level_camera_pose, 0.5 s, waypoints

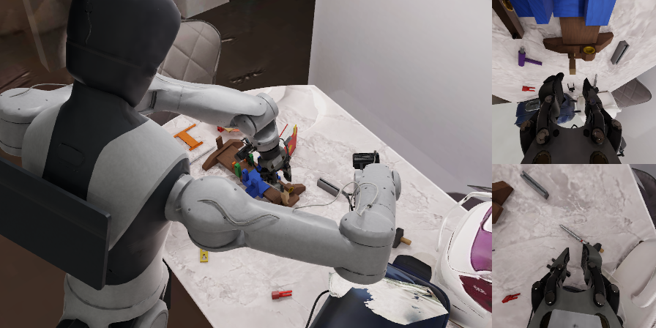R 339 1263 1062, 15 85 50, 99 -14 -7, 23. L 103 1274 1151, 31 94 -11, 70 -15 70, 32. Camera 1398, 0 72 69, 100 0 0
R585816515515585550599486493023 L526819538531594489570485570032

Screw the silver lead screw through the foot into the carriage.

R600824511529594517583485446025
